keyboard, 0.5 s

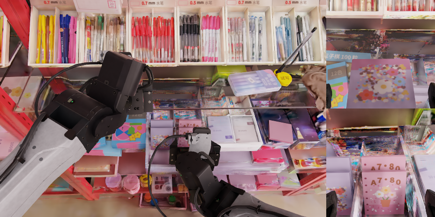R 91 588 296, -1 38 93, 100 1 1, 90. L -94 428 349, -4 64 77, 100 0 5, 97. Camera 712, 1 82 58, 100 -1 0

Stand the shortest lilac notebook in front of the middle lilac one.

L> a1 f11 w2
